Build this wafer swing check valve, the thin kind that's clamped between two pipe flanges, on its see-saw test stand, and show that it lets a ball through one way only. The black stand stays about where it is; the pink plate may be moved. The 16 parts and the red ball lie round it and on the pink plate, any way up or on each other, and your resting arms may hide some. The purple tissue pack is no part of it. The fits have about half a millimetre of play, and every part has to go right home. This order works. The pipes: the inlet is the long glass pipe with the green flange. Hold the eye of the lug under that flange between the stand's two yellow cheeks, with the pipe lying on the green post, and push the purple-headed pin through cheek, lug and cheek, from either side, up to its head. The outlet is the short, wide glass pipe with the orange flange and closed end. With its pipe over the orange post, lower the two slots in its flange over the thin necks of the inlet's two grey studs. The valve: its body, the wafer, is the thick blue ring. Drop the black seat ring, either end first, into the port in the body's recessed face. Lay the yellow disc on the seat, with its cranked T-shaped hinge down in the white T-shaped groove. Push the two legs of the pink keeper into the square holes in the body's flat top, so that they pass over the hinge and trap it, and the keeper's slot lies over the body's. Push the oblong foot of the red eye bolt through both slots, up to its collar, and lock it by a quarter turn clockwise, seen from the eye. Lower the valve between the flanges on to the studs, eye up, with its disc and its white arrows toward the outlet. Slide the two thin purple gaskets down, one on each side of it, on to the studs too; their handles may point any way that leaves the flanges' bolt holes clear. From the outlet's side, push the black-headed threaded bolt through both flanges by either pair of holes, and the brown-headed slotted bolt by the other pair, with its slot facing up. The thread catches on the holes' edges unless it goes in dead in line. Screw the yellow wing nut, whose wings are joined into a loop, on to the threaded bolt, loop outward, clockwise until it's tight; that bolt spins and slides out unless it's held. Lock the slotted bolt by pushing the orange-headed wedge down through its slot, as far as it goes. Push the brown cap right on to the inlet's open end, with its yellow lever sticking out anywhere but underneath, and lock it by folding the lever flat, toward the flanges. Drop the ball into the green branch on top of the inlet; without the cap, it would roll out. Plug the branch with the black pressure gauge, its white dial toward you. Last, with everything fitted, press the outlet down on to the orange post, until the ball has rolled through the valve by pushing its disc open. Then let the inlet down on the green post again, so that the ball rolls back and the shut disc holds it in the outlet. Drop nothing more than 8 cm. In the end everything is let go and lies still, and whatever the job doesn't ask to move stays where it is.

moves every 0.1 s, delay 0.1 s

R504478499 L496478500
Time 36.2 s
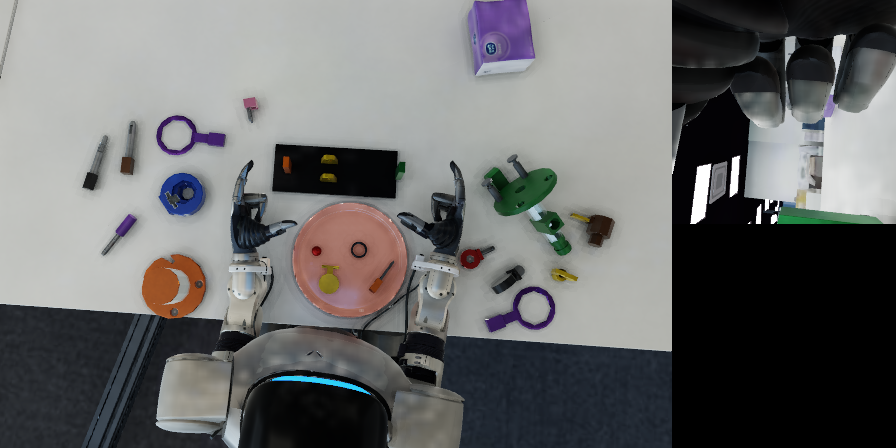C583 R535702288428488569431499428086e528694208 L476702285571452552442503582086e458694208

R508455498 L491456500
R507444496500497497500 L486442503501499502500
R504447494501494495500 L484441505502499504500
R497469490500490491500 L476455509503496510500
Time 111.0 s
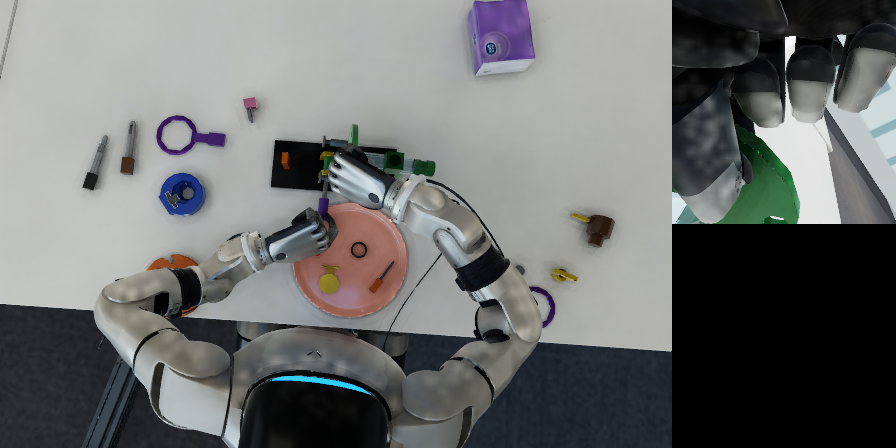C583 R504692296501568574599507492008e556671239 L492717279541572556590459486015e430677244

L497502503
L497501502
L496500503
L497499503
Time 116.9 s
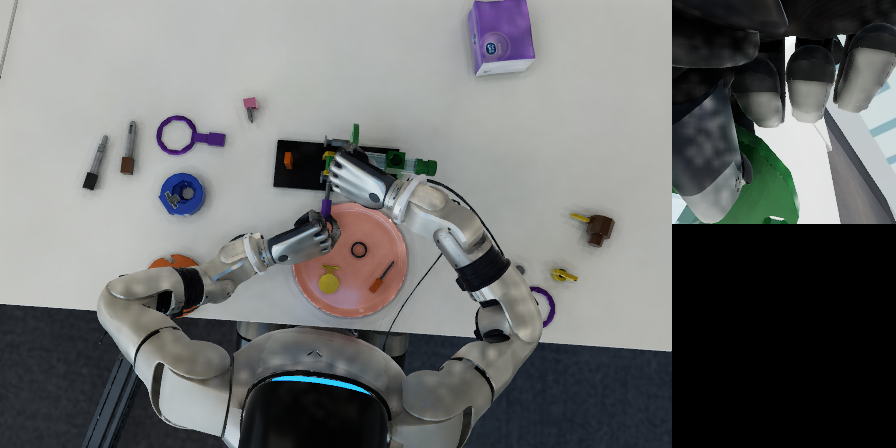C583 R504692296501568574599507492008e556671239 L493717279542571556590459485015e430677245

L499502503e503498506
L498503503
L497502504
L497502504
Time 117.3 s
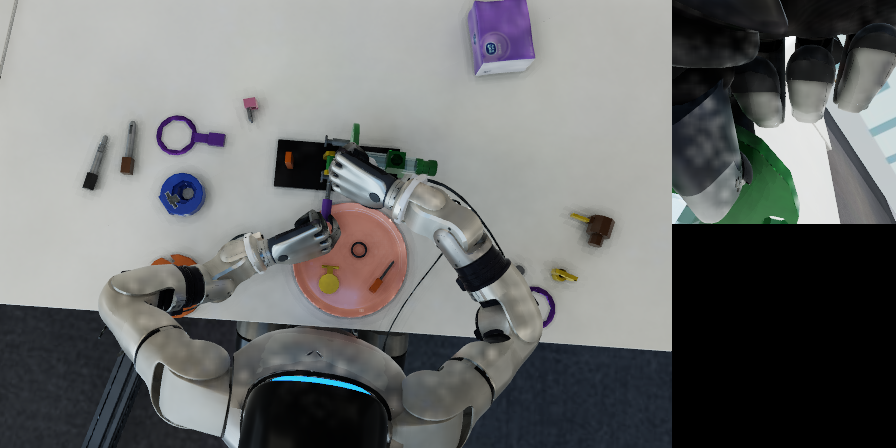C583 R504692296501568574599507492008e556671239 L493717279543571557590459484015e431677246

L497501504
L497500504
L497499504
L498498504
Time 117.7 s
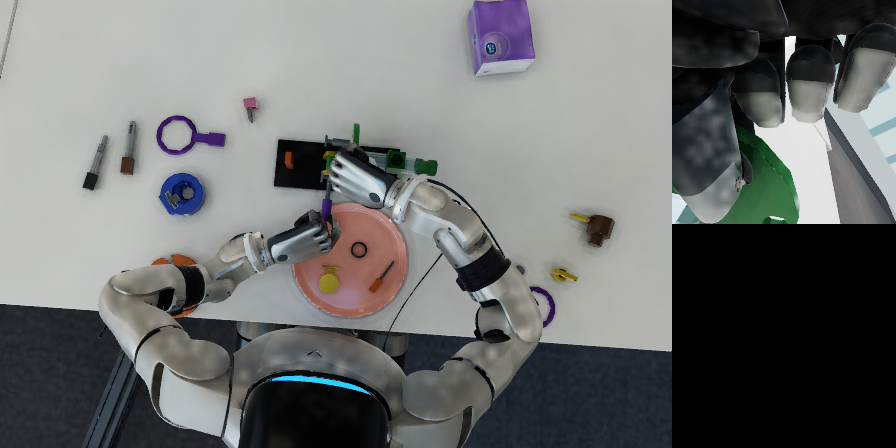C583 R504692296501568574599507492008e556671239 L493717279543571556589458484015e431677246

L498498505
L499498506
L499499507
L500500507
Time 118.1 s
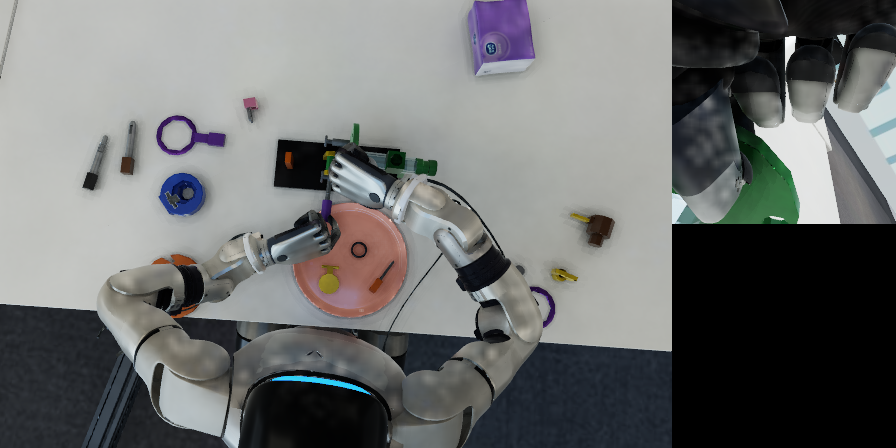C583 R504692296501568574599507492008e556671239 L493716278543571556590459484015e431676246

L500500508
L499501509
L499501509
L499500508
L499500508
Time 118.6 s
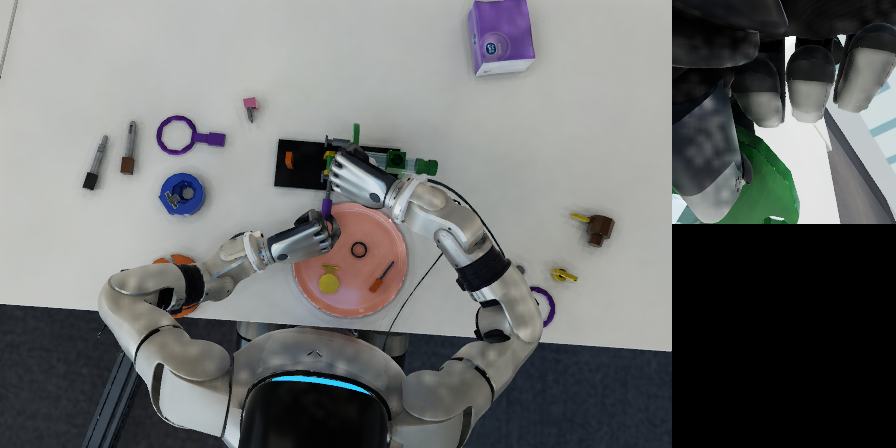C583 R504692296501568574599507492008e556671239 L493717279543571556589459483015e431676246

L498500507
L498500506
L498500505
L498500504
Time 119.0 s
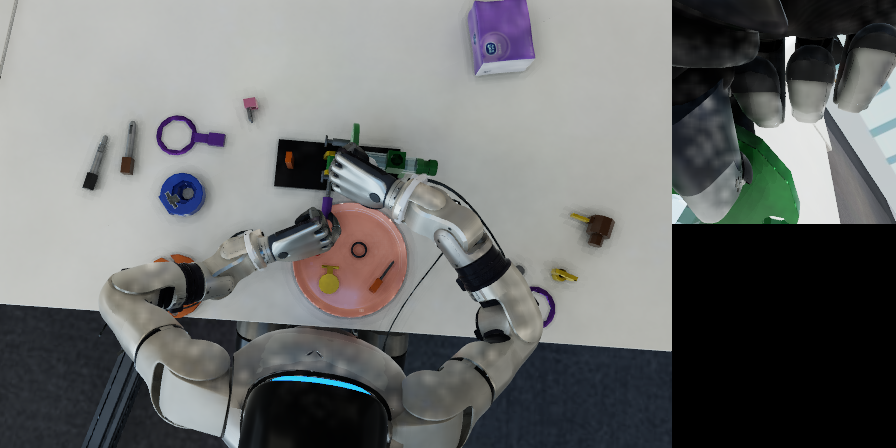C583 R504692296501568574599507492008e556671239 L493717280543571556590459484015e431676246

L499500503
L499500503
L499500503
L499500503
L499500503
L499500503
L499500502
L498500502
L498500502
L498500502
L499500501
L500500499499500500490
L500500498
L501500496498501500490
L500500496
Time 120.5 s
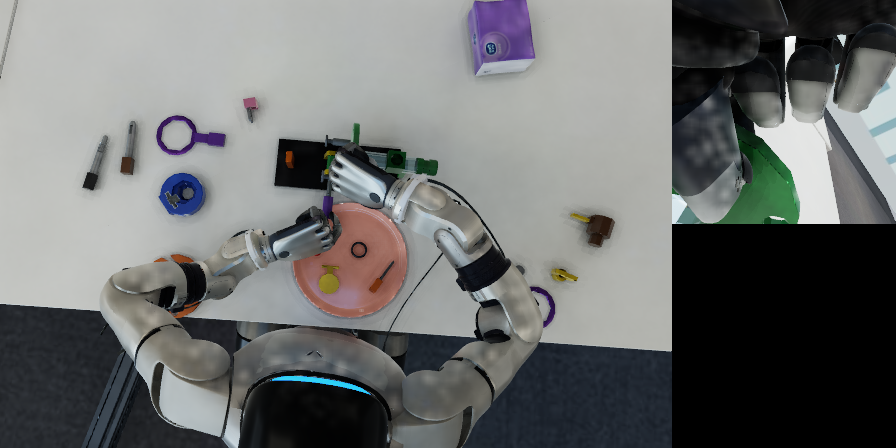C583 R504691296501568574599507492008e556671239 L494717280543571555590458485015e431676247

L500501496
L500501496
L501501496
L500501497
L500501497
L500501497
L500501497
L500501497
L501501497
L501501498
L501501498
L501501498
L501501498
L501501498
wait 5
R501501501 L500501498
R501501501499500501494 L500501498
R501502502 L500501498
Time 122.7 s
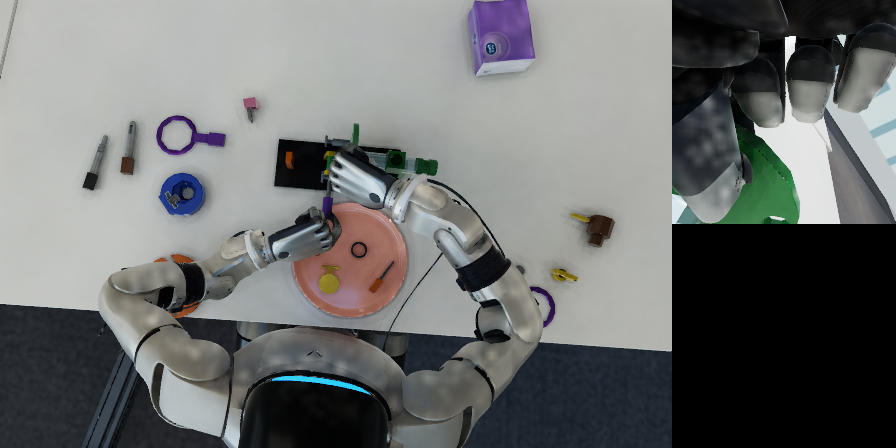C583 R504691296501568574599507492009e556671239 L493716279543572555589458485015e431676247

R502502502498499502494
R502502502
R504502503499500501494
R504501503
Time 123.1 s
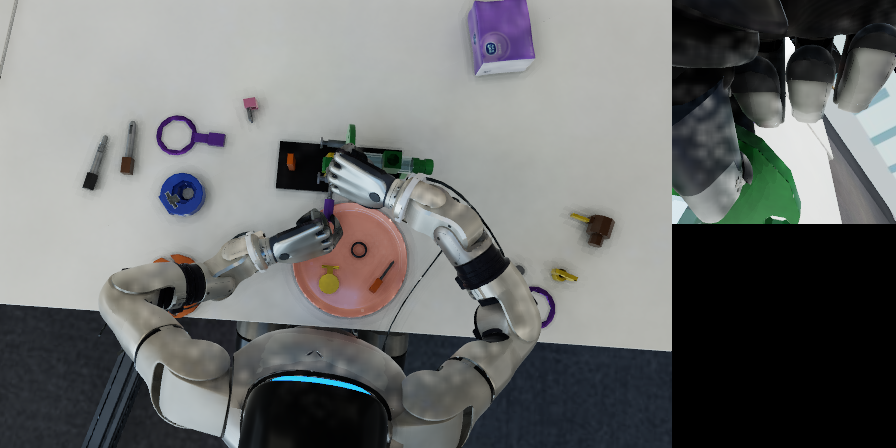C583 R503692296496569573599511495009e556671239 L494716279544572554589458484015e431676246

R505502503e503495501
R505502502e503495501
R505502502
R505502502
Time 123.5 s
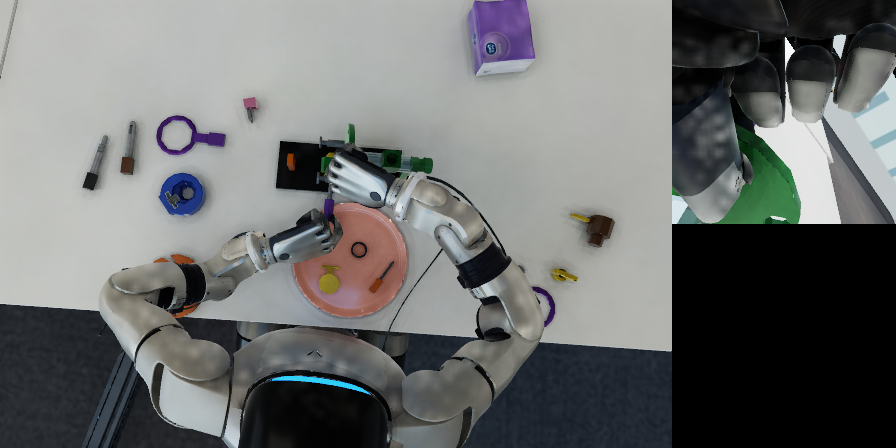C583 R503692296495569573599511496009e556670240 L494716279544572554589458484015e431676246

R504502502
R504502502
R504502502
R503502502
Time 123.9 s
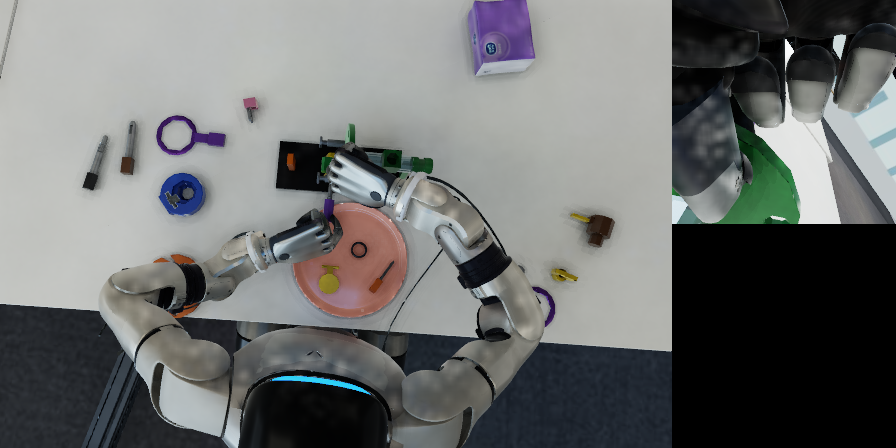C583 R503692296495569573599512496009e556670240 L494716279544572554589458484015e431676246

R503502501
R502501501
hold
hold
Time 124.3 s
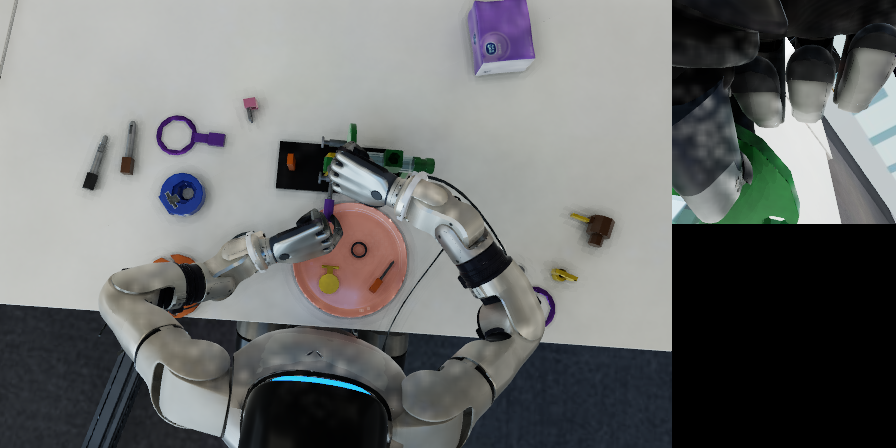C583 R503692297496569572599511495009e557670240 L494716279544572554589458484015e431676246

hold
R503500500
R504499499
R505498499
R504496499
R501496499
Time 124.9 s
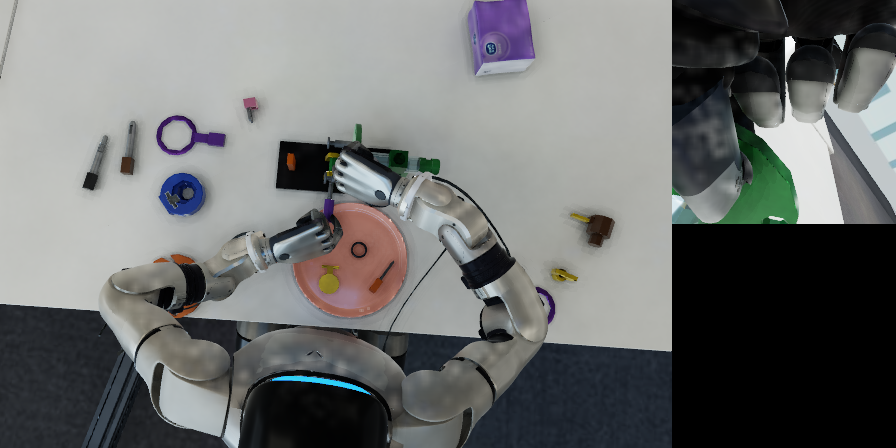C583 R505692297498569572599509494009e557670239 L494716279544572554589458484015e431676246

R500496499
R497496499
R497496499
R497496499
R497496499
R497496499
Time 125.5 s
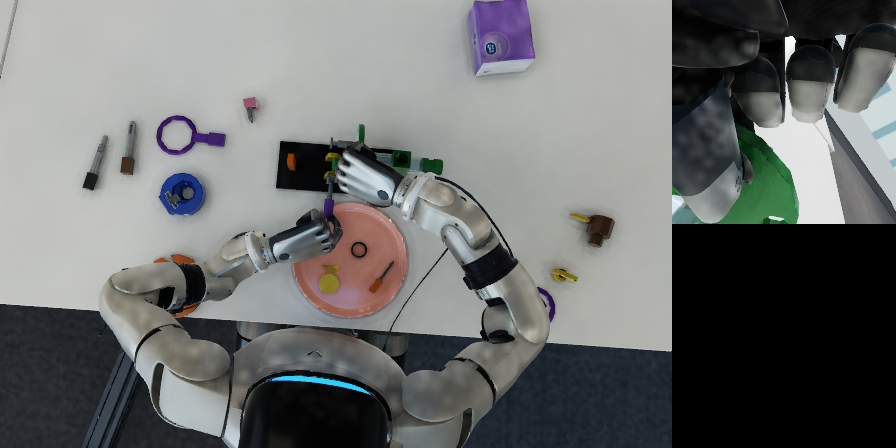C583 R506692297499569572599509493009e558669239 L494717279544572554589458484015e431676246

R497496499
R497497499
R497498500
R498498500
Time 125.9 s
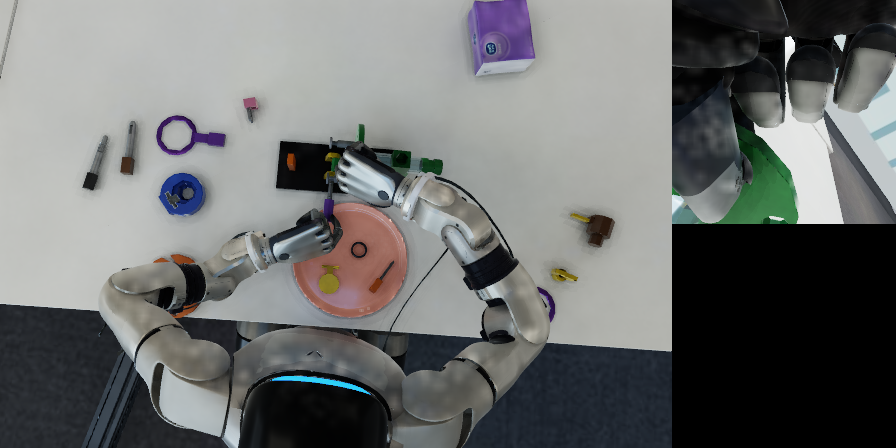C583 R506692297498569572599510493009e558669239 L494717279544572554589458484015e431676246

R498499500
R498499500
hold
hold
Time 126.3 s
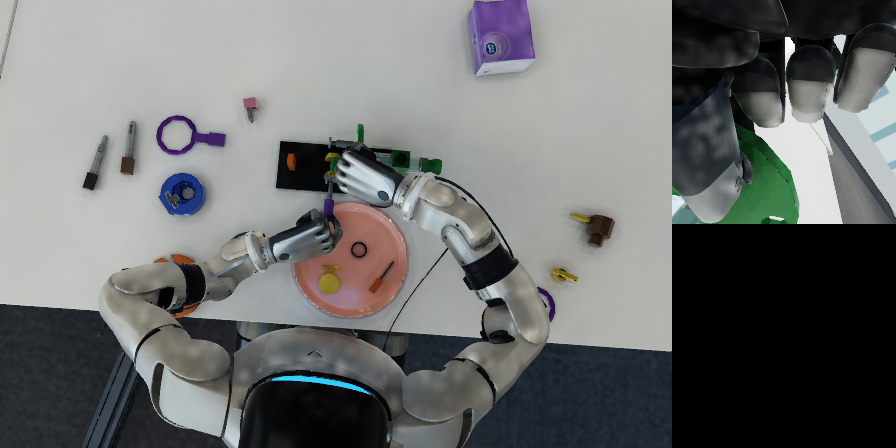C583 R506692297497569572599510494009e558669239 L494717279544572554589458484015e431676246

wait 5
R499499500
R498499500
hold
hold
hold
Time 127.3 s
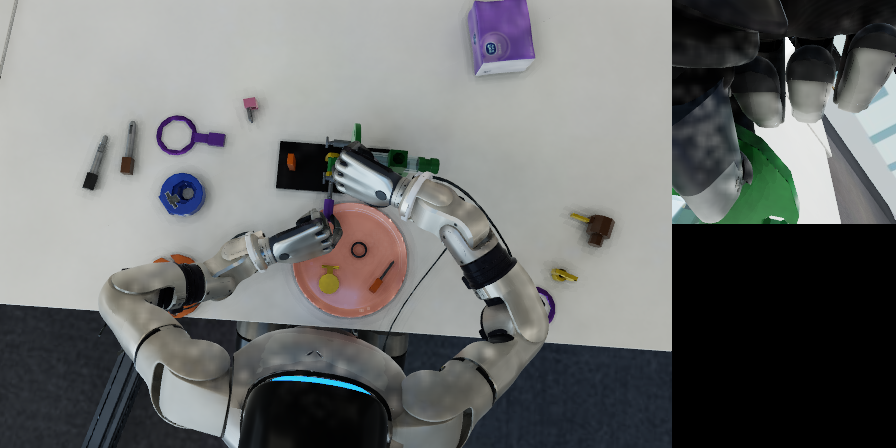C583 R505691297497569572599511494009e557669239 L494717279544572554589458484015e431676246

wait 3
L500500501
L500500502
L500500504
L501499505
L501499504
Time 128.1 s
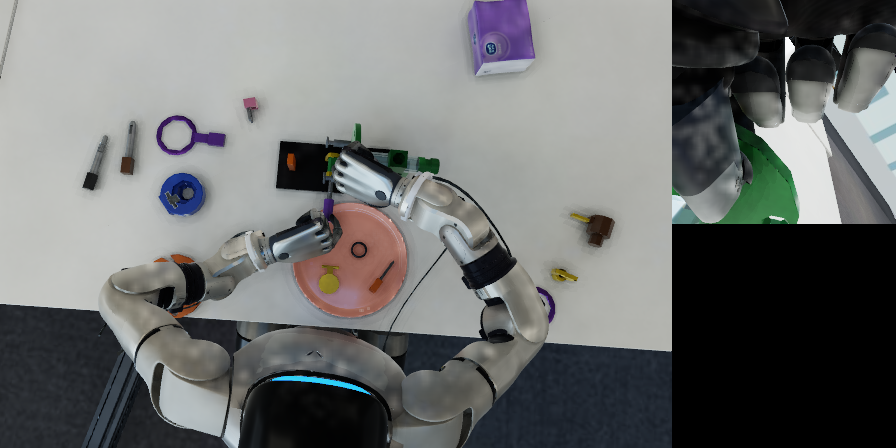C583 R505691297497569572599510494009e557669239 L494717279544572554589458483015e431676247

L501499503
hold
hold
hold
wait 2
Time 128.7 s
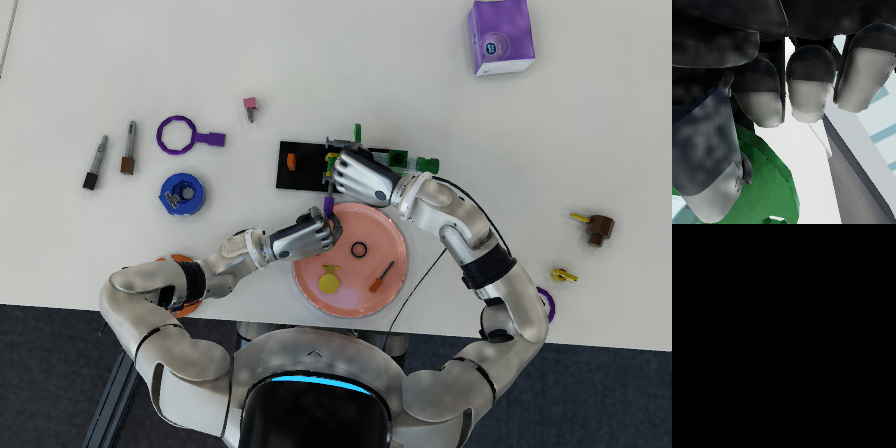C583 R505691297497569572599510494009e557669239 L494716280544572554589458484015e431676247

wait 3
L500500502
L500500504
L500500505
L500500506
L500500505
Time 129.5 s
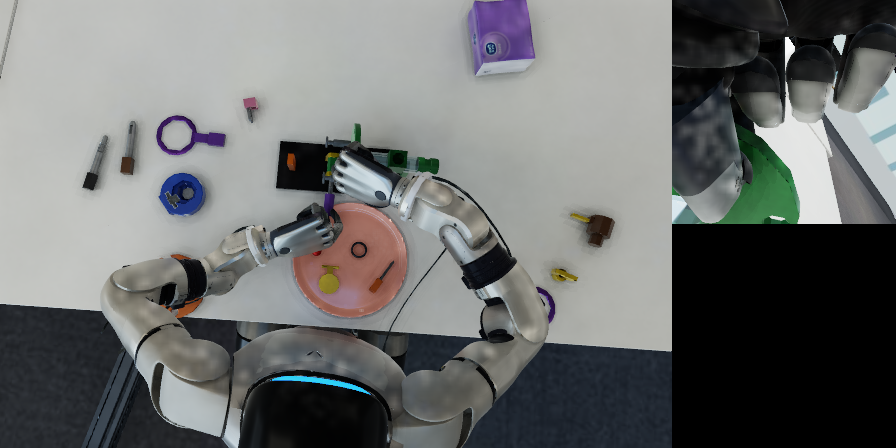C583 R505691296497569572599510494009e557669239 L494716281544572555589458484015e432676248

L500500505
L500500503
hold
hold
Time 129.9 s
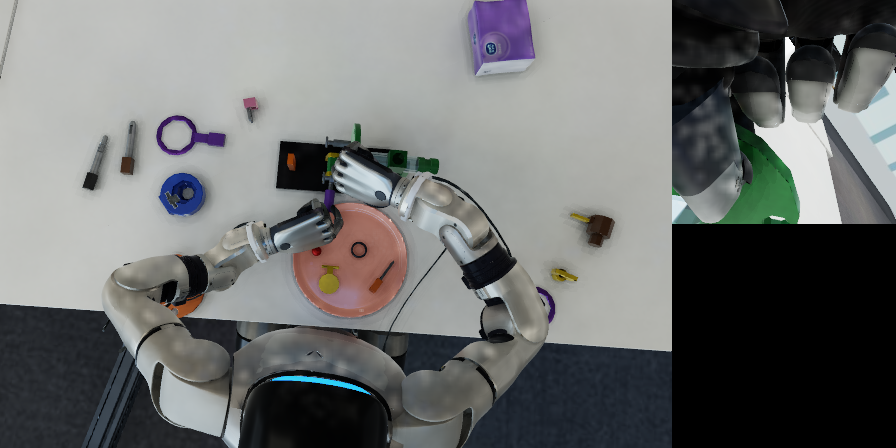C583 R505691296497569572599510494009e557669239 L494716283544572554589458484015e432676248

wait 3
L500500502
L501500503
L501500505
L501500505
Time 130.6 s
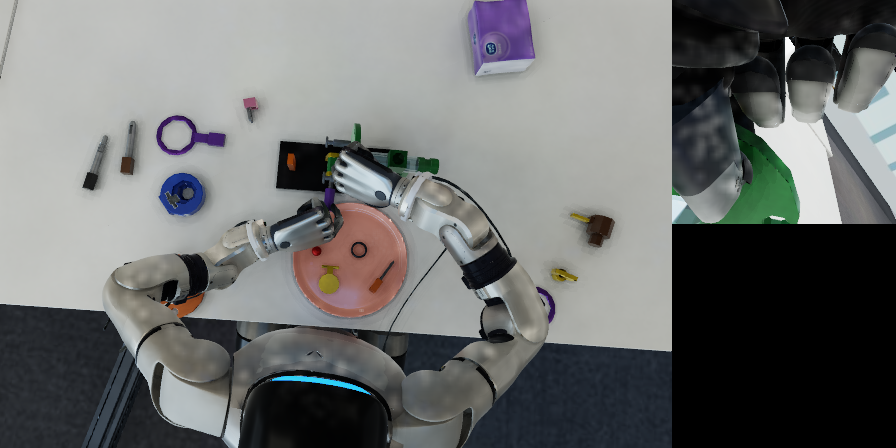C583 R505691296497569572599510494009e557669239 L494716283544572554589458484014e433676248

L500500505
L500500505
L501500506
L501500507
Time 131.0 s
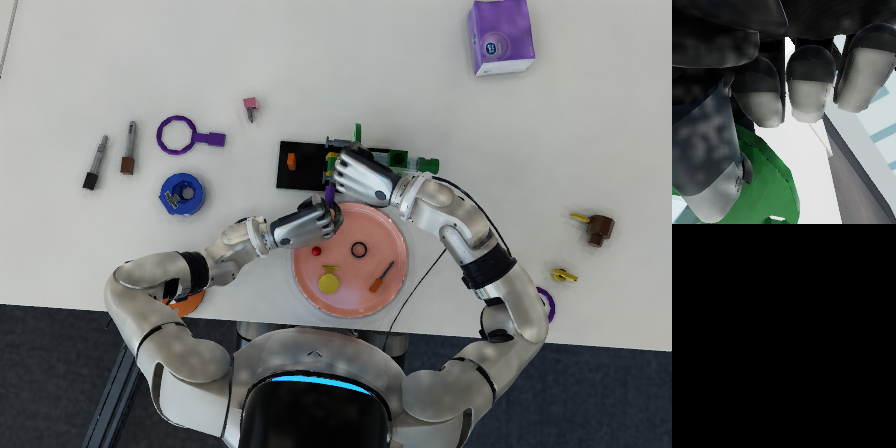C583 R505691297497569572599510494009e557669239 L494717285544572554589458483014e433676249

L500500506
L500499503
L500499502
L500499502
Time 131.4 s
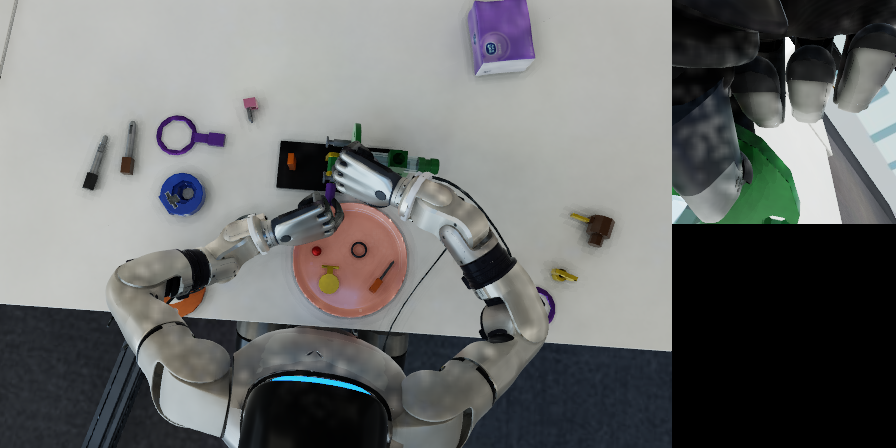C583 R505691297497569572599510494009e557669239 L495717286544572554589458483014e434676249

L500499502
L500499502
L500499502
L500499502
hold
L500499504
L501499506
L500499509
L500499509
L500500507
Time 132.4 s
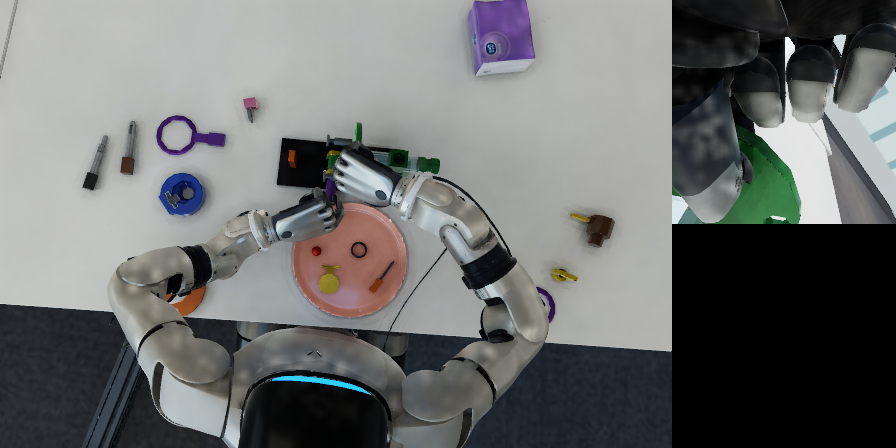C583 R505691297498569572599510493009e557669239 L495717287544572554589458483014e434676250

L499499505
R498500499 L499499504
R498500499 L499499503
R498500499 L498499504
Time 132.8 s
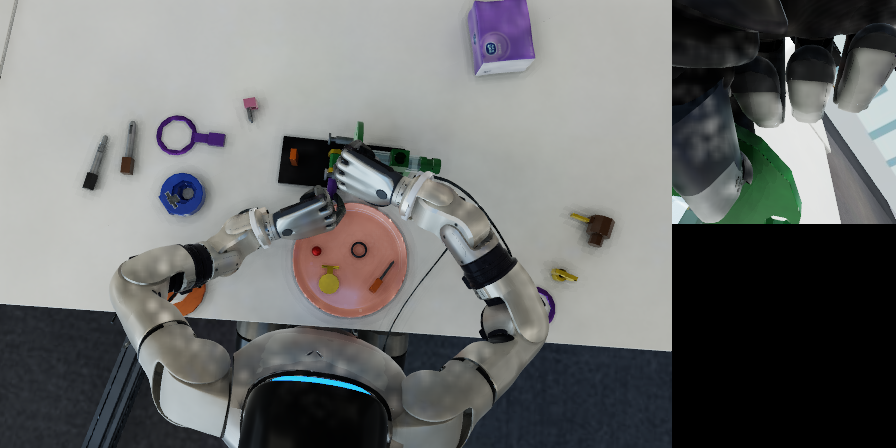C583 R506691297498569572599510493009e557669239 L495717288545572553589457483014e435676250

R498500499 L499499503
R498500499 L499499503
R498500499 L499499503
R498500499 L499499503
R498500499 L499499503
L499499503
L499499503
L499499503
L499499503
L499499503
L498499501
R499501499499500501494 L498499501
R499501499 L498499500
R499502499 L497499499
R499502498498500500494 L496500499
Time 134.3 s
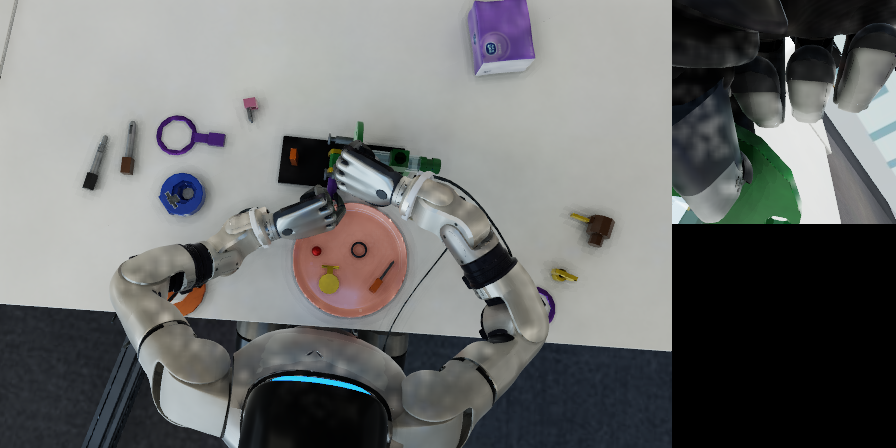C583 R505691297498569572599510494009e557669239 L495717288544572553589458484014e435676250

R499501499 L497500499
R500501499 L498500499
R500501499498501501494 L498500498
L498500498
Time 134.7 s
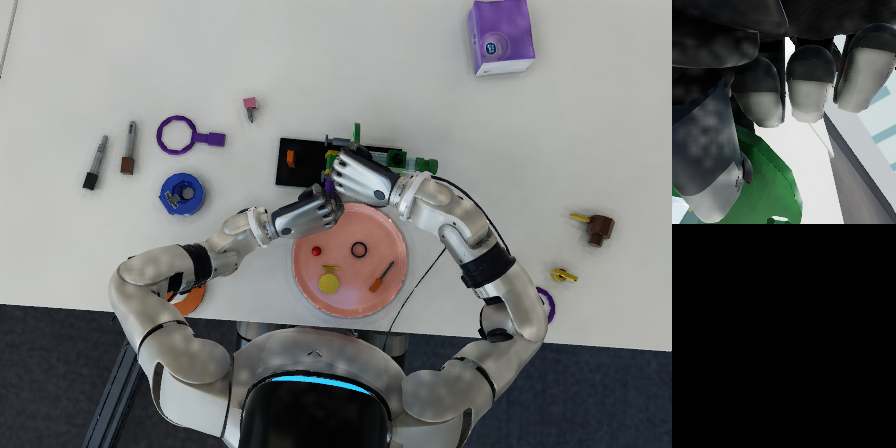C583 R504691296497570572599510494009e557669239 L494717289543572554589458485014e434676250

R501501500 L498501498
R501501500498501500494 L498501499
R500501500 L498501499
hold
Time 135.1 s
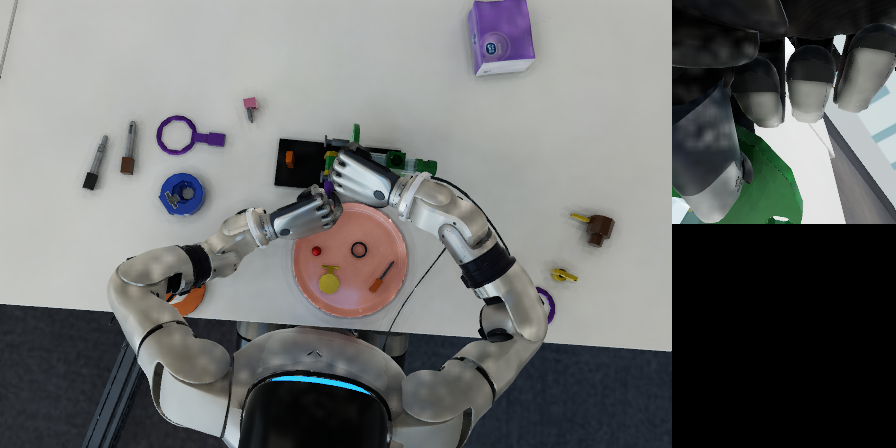C583 R504691296496571571599511494009e557669240 L494716288544572554589458484014e434676250

hold
hold
hold
hold
hold
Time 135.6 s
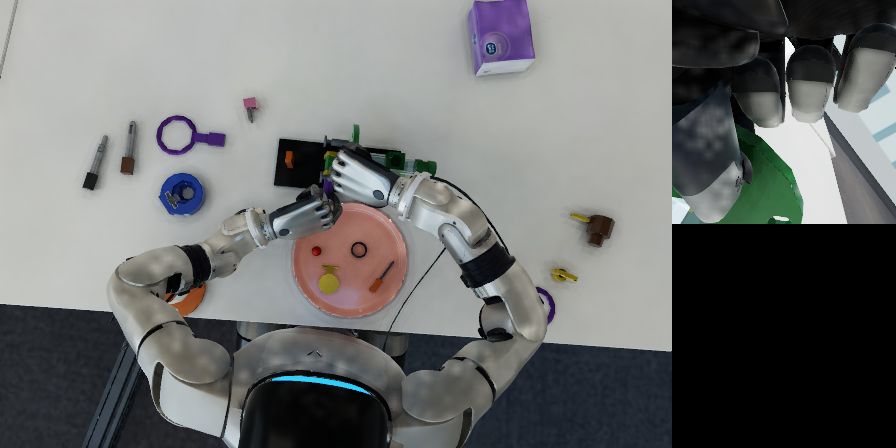C583 R504691296496571570599511494009e557669240 L494716288544572554589458484014e434676250

R501501500
R502501499
R502502499
R502502499499500500494
R502502499
R502502499
R502502499498500499494 L500501501
R502502498
R502502498
R502501499 L501500501
R501501499
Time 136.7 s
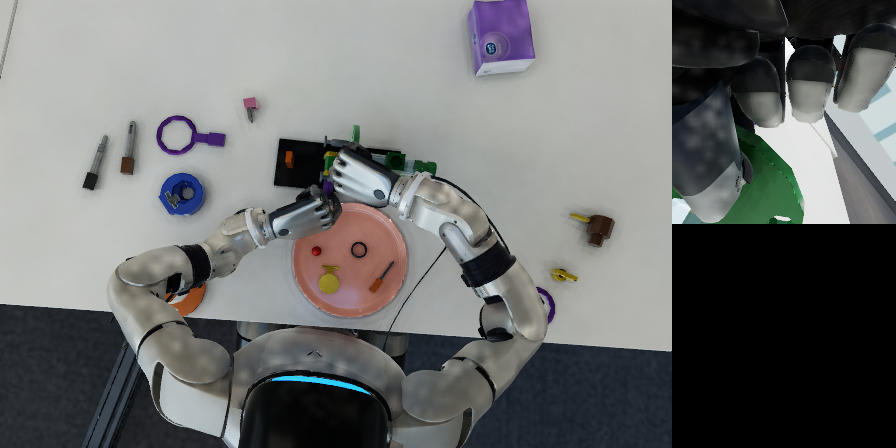C583 R504691296496572569599512494009e557669240 L494716288544571554589458483014e434676250

R501501499
hold
hold
hold
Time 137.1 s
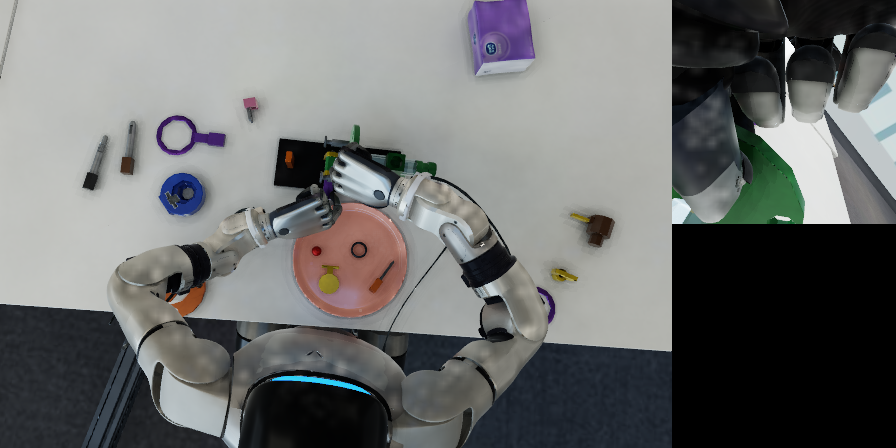C583 R504691296496572569599511494009e557669240 L494716288544571554589458483014e434676250

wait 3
L500500501
L500500502
L500500502
L500500502
hold
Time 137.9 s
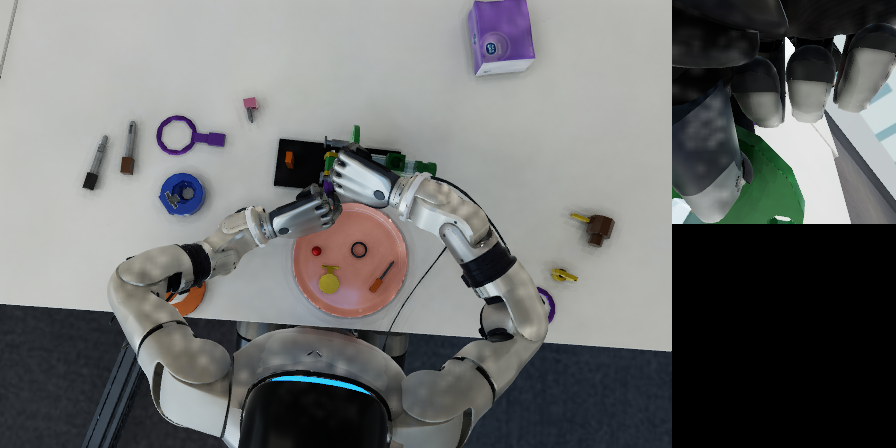C583 R504691296496572569599511494009e557669240 L494716289544571554589458483014e434676250

hold
hold
hold
R500501500499500500514
R500501500499500500511
